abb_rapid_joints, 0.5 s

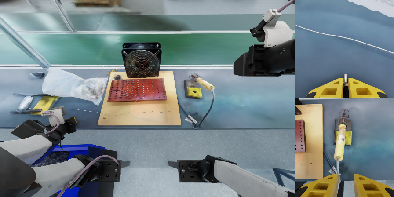R joints -13 77 99 -82 -6 -10, 281 -278 314, 51 -1 -86, -2 -100 0, 17. L joints 57 82 16 16 30 30, 220 419 13, 72 20 -67, 27 -96 1, 4. Camera 45 4 550, 50 1 -87, 1 -100 -1
T_ROB_R: MoveAbsJ [-13.2,76.7,98.7,-81.9,-5.6,-10.3], vmax, fine, tool0;
T_ROB_R: g_MoveTo 16.7;
T_ROB_L: MoveAbsJ [56.9,81.7,16.1,15.6,30.2,29.9], vmax, fine, tool0;
T_ROB_L: g_MoveTo 4.3;

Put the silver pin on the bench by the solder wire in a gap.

T_ROB_R: g_MoveTo 17.7;
T_ROB_L: MoveAbsJ [51.5,73.3,26.8,9.1,25.3,35.0], vmax, fine, tool0;
T_ROB_L: g_MoveTo 0.0;
